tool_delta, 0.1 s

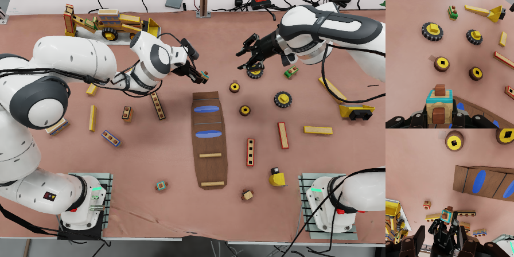R 167 796 545, -68 73 3, 9 14 -99, 54. L 21 912 533, 68 73 -2, 38 -38 -85, 32. Camera 1057, -2 95 31, 100 3 0

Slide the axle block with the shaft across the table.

R474483530500496512499 L500500500500500500468
